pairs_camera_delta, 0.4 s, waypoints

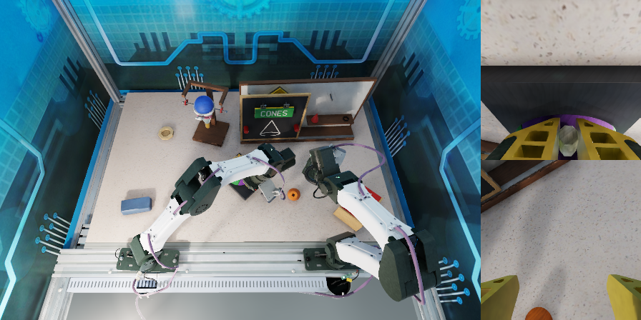R 284 38 946, 20 -15 97, 89 44 -12, 68. L 40 77 1020, -25 26 93, -71 60 -36, 12. Camera 961, -1 -50 -87

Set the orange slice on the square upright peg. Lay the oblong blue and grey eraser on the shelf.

R: position x=+0 y=+0 z=+0 rotation rx=-0.1 ry=+0.0 rz=+0.0 grip=-1 | L: position x=-5 y=+1 z=-19 rotation rx=-1.5 ry=-2.1 rz=+1.2 grip=+20
